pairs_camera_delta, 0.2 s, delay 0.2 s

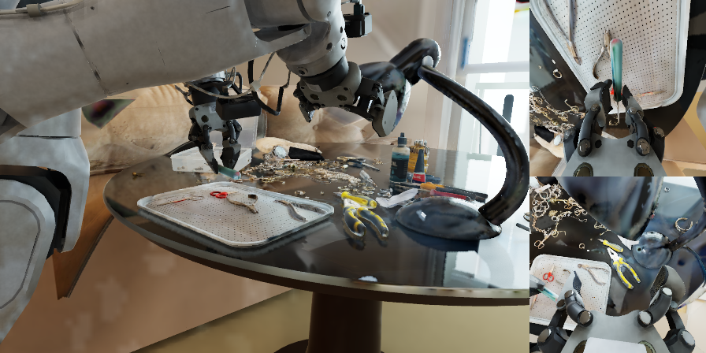R 129 -81 546, 45 44 78, 82 14 -55, 121. L -79 -18 667, 19 98 10, -88 22 -42, 15. Camera 198, 1 -98 -21

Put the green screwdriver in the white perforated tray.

L: position x=-34 y=+13 z=-51 rotation rx=-0.7 ry=-7.3 rz=+0.6 grip=-15
